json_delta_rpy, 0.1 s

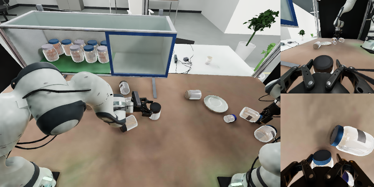R 412 -832 45, 4 15 -99, -76 65 6, 88. L 443 -78 110, 21 -95 -24, -98 -22 1, 87. Camera -144 34 822, 71 -1 -71, 2 -100 3

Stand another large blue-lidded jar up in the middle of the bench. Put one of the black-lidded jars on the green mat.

{"right": {"position": {"x": 0.1, "y": 0.2, "z": -0.7}}, "left": {"position": {"x": 0.4, "y": -2.5, "z": -0.7}, "grip": 1.00}}
